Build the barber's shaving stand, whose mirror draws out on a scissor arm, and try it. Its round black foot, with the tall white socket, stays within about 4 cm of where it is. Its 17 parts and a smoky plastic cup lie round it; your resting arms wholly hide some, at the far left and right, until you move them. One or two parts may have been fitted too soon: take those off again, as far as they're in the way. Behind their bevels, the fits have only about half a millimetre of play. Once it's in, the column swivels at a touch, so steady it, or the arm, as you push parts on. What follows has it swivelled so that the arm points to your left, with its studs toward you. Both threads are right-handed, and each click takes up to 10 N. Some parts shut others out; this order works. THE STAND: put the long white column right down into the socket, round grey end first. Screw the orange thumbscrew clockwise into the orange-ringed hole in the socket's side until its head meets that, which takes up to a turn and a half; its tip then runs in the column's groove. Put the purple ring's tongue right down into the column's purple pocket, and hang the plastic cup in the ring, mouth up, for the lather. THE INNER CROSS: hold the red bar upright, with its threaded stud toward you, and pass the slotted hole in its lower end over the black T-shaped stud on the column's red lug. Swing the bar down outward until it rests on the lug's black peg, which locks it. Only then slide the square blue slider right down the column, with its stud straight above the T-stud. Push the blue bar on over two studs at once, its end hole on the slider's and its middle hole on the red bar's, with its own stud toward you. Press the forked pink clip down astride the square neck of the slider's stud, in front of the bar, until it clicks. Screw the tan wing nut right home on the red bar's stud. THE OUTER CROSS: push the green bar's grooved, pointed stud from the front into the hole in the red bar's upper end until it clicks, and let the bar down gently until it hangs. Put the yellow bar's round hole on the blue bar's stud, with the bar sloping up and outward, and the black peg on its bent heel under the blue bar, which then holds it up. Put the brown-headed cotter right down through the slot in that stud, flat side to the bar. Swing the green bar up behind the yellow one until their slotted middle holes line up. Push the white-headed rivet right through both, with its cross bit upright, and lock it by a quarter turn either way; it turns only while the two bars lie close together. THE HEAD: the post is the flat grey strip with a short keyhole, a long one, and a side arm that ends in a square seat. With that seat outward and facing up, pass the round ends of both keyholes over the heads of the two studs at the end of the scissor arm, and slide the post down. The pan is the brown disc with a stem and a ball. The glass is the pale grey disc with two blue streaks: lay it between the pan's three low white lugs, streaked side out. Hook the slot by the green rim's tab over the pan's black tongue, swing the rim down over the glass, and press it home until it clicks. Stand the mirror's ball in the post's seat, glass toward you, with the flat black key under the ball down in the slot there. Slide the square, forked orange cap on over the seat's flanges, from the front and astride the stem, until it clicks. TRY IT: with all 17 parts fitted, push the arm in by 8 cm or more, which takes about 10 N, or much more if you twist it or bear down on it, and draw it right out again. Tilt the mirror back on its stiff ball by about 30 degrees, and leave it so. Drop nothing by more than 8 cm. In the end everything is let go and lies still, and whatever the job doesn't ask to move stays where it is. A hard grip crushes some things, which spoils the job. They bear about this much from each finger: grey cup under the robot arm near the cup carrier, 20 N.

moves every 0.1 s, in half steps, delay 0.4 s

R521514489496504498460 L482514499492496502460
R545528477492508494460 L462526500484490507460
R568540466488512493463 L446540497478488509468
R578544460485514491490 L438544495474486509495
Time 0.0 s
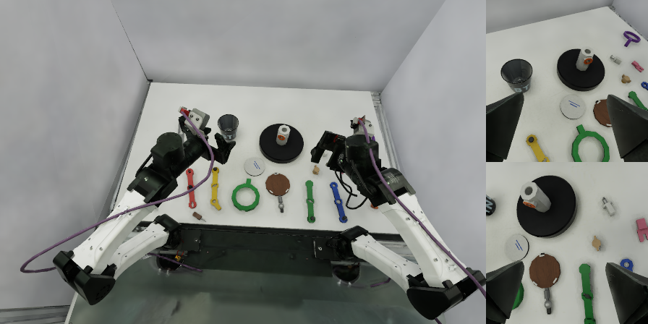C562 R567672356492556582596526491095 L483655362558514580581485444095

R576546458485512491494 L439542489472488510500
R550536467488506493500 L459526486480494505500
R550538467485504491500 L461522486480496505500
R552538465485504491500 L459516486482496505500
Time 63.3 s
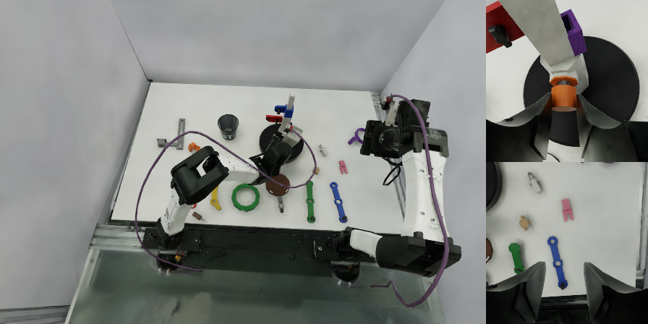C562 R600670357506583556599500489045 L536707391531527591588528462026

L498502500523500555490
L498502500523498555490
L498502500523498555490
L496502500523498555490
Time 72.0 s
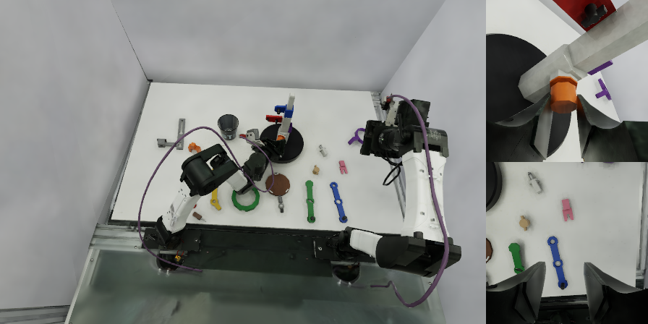C562 R600670357507583556599500489045 L536706392541499591565430470026

L492498508542494602490
L492498508539494594490
L492498508539494590490
L492498508539492586490
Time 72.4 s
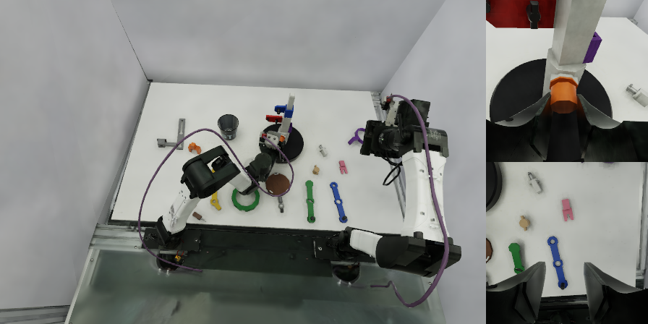C562 R600670357507583556599500489045 L536707392541499591590487459026

L492498508539492586490
L492498508539492584490
L492496508539492584490
L492496508539492584490
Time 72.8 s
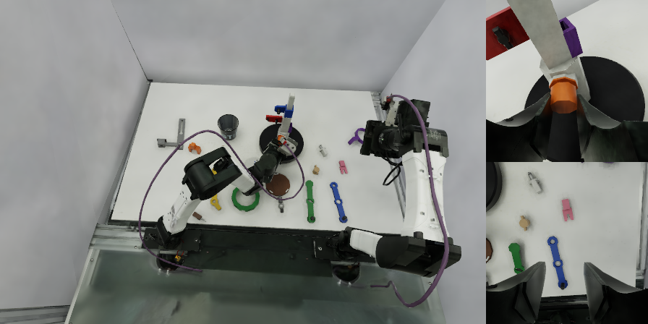C562 R600670357507583556599500489045 L536707392543500591585535460026

L492496508539492584490
L493496510541492582490
L492496508541492582490
L494494508541492580490
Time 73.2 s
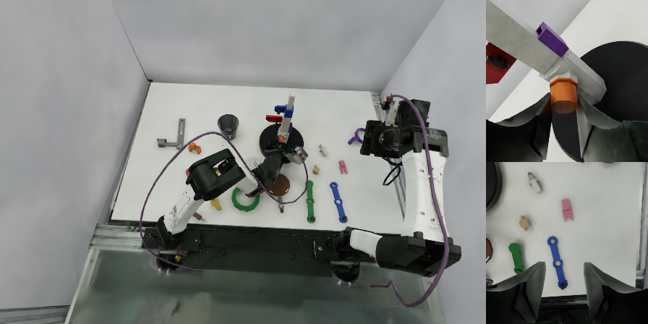C562 R600670357507583556599500489045 L536707392543500590562572470026

L494494506539492580490
L494494508539492580490
L494494506529494556490
L496494506520494533490
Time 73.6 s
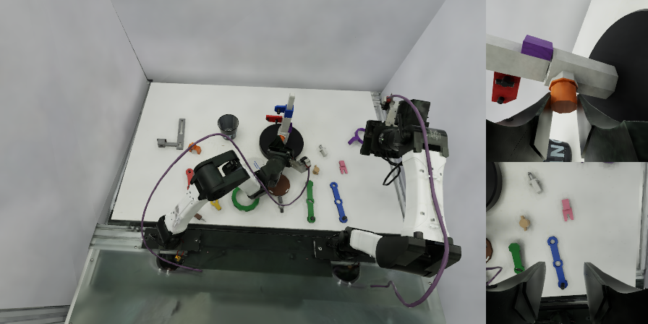C562 R600670357507583556599500489045 L536707393543501590527595486026

L496494504511494513490
L496496504506496504490
L496496504504496498490
L496496504504496496490
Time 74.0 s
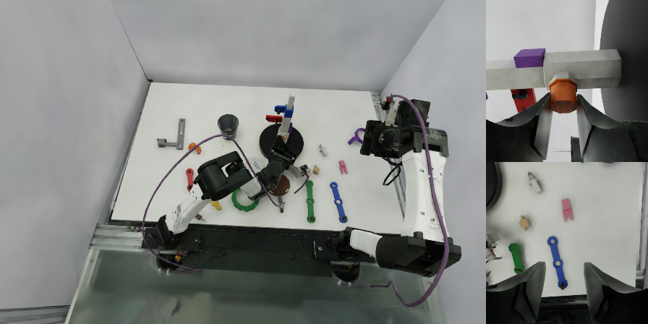C562 R600670357507583556599500489045 L536708393542501591492600502026

L498496504502496496490
L498496504502496496490
L498496504
L498496502
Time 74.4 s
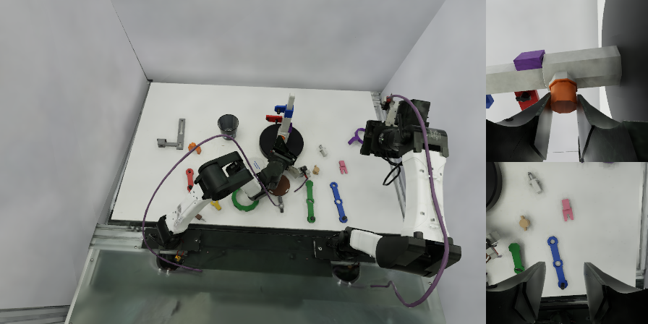C562 R600670357507583556599500489045 L536707393542501591487599505026

L498496502
L498496502
L498496502
L498496502
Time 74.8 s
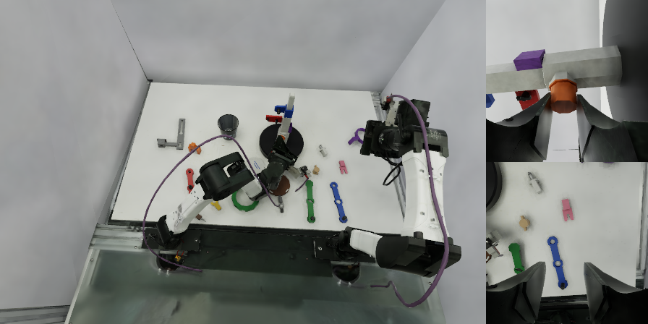C562 R600670357507583556599500489045 L536707393541500591487599506026

L498496502
L498496502
L498496502
L498496502
L498496502
L498496502
L498496502
L498496502
L498496502
L498496502
L498496502
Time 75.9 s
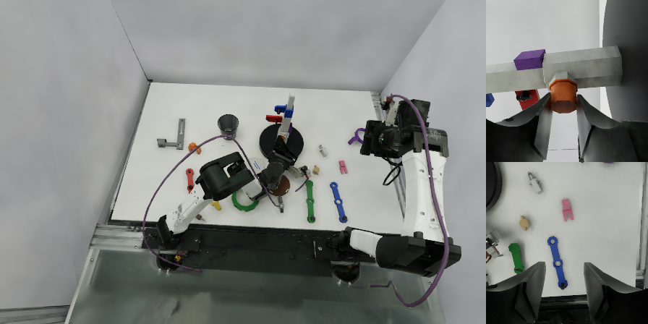C562 R600670357507583556599500489045 L536707393541500591487599506026

L500496502500500498540
L500496502500500498540
L500496502500500500536
L506502496
L513504489498506502500
L513504489498508502500
L512504491498506502500
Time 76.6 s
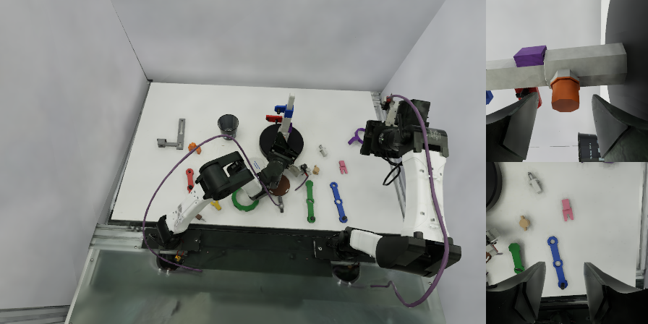C562 R600670357507583556599500489045 L534707394539499592489599506062

L508504494482506461500
L506504496463506420500
L506504496450506385500
L506494496440506363500
L504488494438506353500
L504496492436506349500
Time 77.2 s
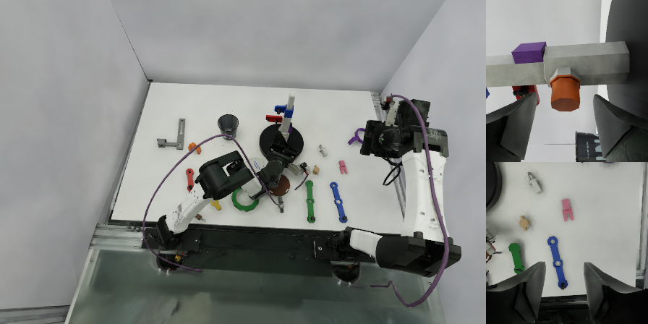C562 R600670357507583556599500489045 L534707395538499593496600503064

L500506494432506350500
L496514496430506350500
L496514496446506391500
L500508494466504432500
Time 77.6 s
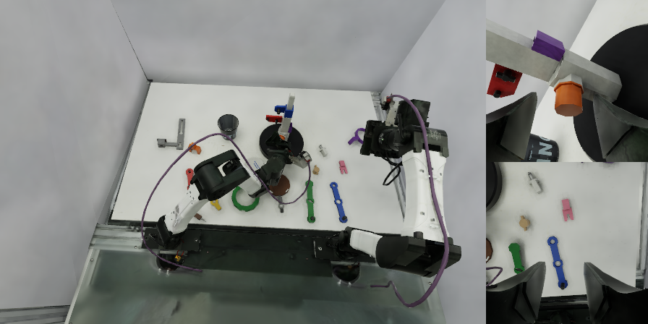C562 R600670357507583556599500489045 L536706394539498592554581479064

L504504492482504467500
L501506490489504487500
L499504490494504496500
L498504492
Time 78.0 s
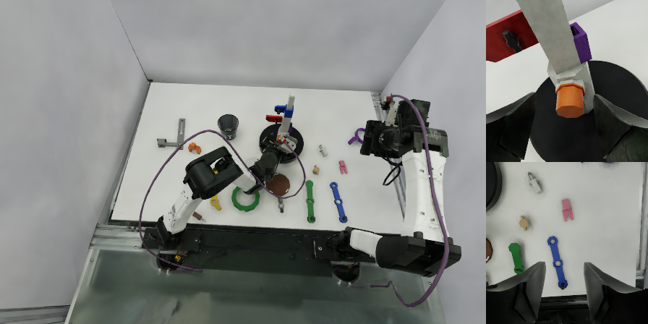C562 R600670357507583556599500489045 L535706394538498593590525464064

L496502492
L498500496
hold
hold
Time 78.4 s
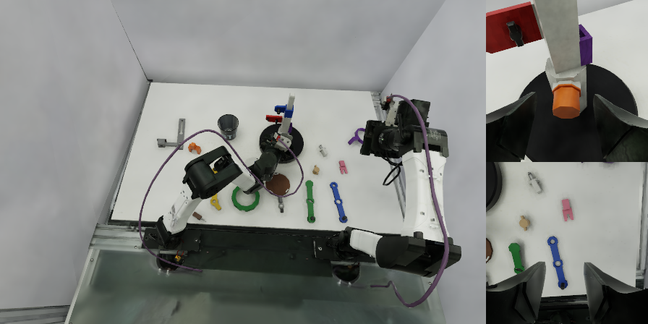C562 R600670357507583556599500489045 L536707394538499592592512462064

hold
hold
hold
L498500500500500500460
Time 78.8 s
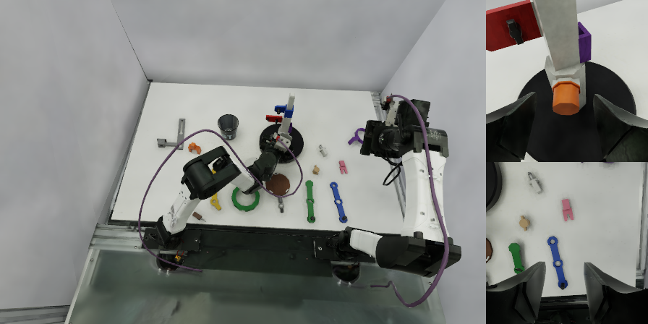C562 R600670357507583556599500489045 L536706393540500592591512461064

L498500500500500500460
L498500500500500500460
L498500500502498500474
L496500502500498500475
L496500502500498500476
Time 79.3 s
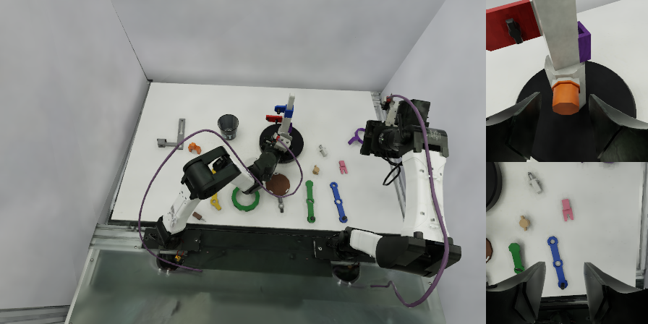C562 R600670357507583556599500489045 L536707393540500592591513460040

L496498502500498500476
L496500502
hold
hold
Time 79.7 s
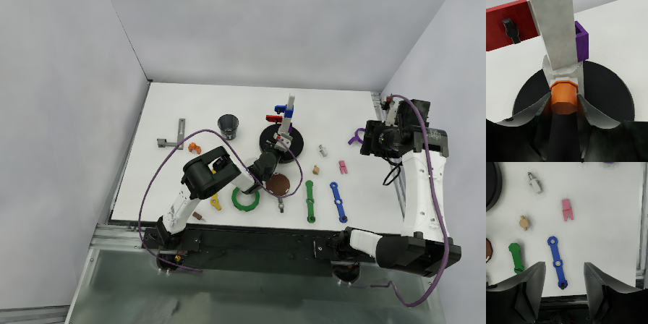C562 R600670357507583556599500489045 L536707393541500591591513460026

hold
L500500500507498516490
L504498500514498529490
L504498500523498551490
L502498502532496568490
L498498506539494582490
L498498506543494588490
L500500500500500500490
L500500500500500500490
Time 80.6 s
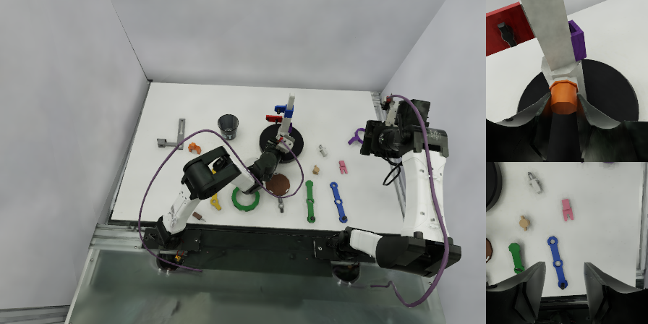C562 R600670357507583556599500489045 L536707393542501591589520459026

L500502500495500490490
L504502496
L504502496
L504502496498502496517
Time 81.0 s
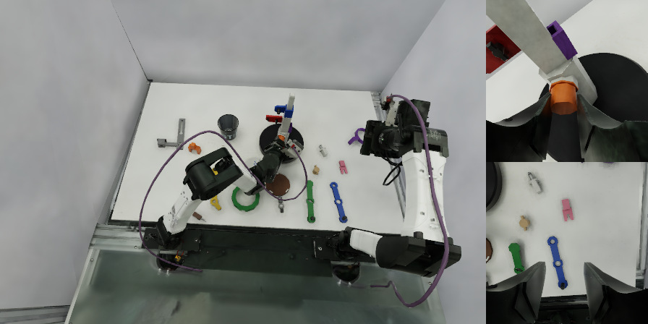C562 R600670357507583556599500489045 L537707393542501591580546462027

L504502496498502496517
L504502496498502496516
L506496498
L506494498
L504494500
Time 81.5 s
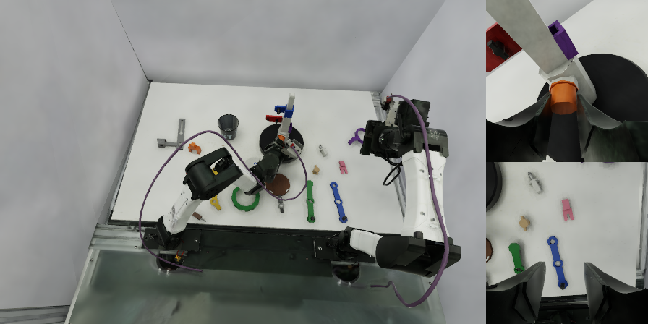C562 R600670357507583556599500489045 L536707393542501591581545462033

L502494500
L493494484
L486496467
L473490443500500502500
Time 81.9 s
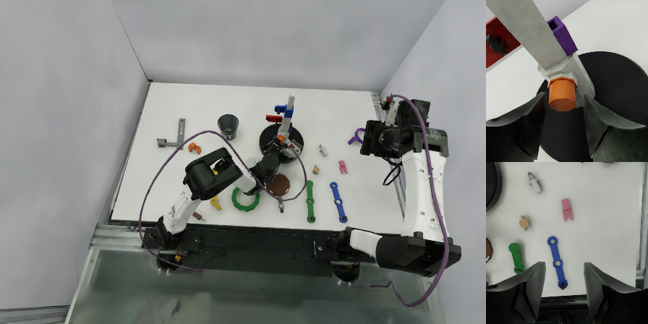C562 R600670357507583556599500489045 L536708392542502591581543461042

L470482426498500502500
L472460431494498504500
L473442449490496507500
L469450480483494511500
L460476500475494519500
